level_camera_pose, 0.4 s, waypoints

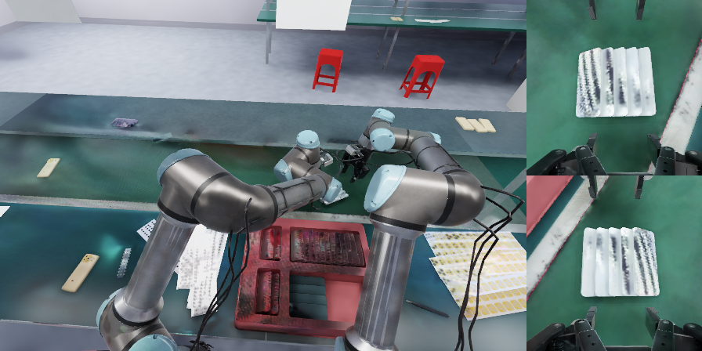R 392 815 803, -24 97 -10, -40 0 92, 61. L 227 821 724, 23 97 10, 39 0 -92, 62. Camera 895, 0 71 70, 100 -1 0
R598704451476597490460500592061 L557705431523597510539500408062

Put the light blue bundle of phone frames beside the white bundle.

R599705452477597490459500591061 L557706433523597510540500408061
